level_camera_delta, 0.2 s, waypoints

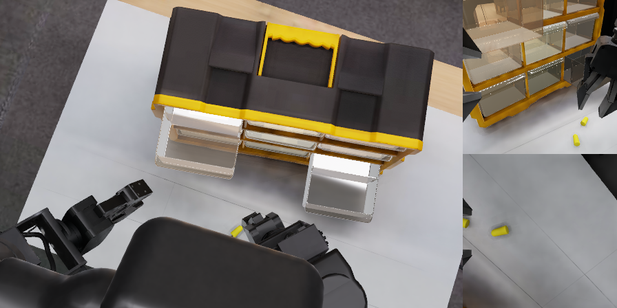R 41 1158 51, -22 96 18, -44 -26 86, 33. L -146 1020 103, 66 56 51, -43 83 -36, 33. Camera 1248, 0 99 16, 100 0 0

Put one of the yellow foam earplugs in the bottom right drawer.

R492504503489497498499 L492506500490501506499
